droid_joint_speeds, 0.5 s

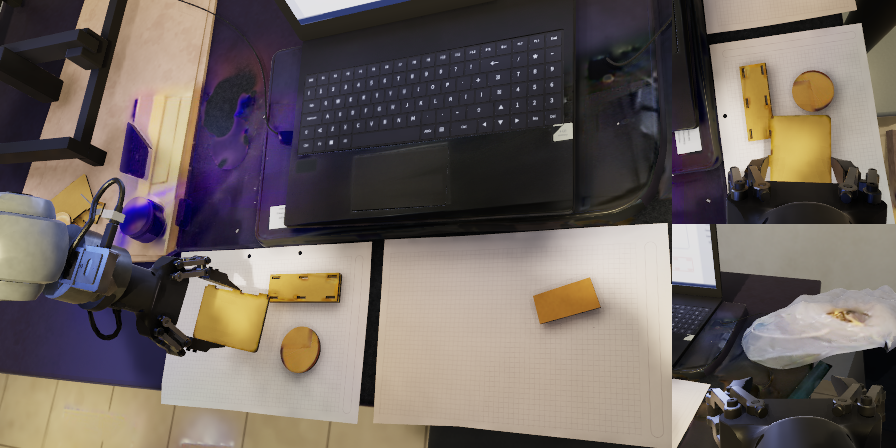R joints 44 -62 -106 138 40 -21 -18, 296 -342 177, 78 20 -59, 25 -97 1, 89. L joints 111 45 -19 -121 -41 8 10, 238 331 52, -2 -15 -99, -100 8 1, 72. Camera 150 -208 716, 26 50 -83, 15 -87 -48

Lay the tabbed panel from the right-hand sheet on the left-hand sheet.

[0.00, 0.00, 0.00, 0.00, 0.00, 0.00, 0.00, 0.00, -0.11, -0.04, 0.38, 0.04, -0.01, -0.22, -0.17, 0.32]
